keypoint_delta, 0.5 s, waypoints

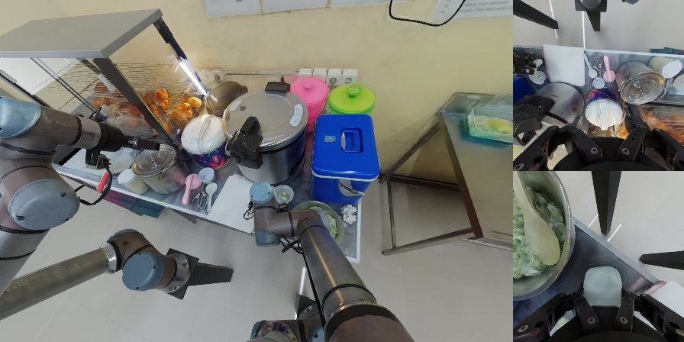R -29 810 240, 9 100 3, -94 9 -34, 66. L -447 415 396, 13 87 48, -97 0 26, 88. Camera 847, -12 84 53, 99 14 0

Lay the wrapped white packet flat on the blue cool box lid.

R498458498495500499504499502
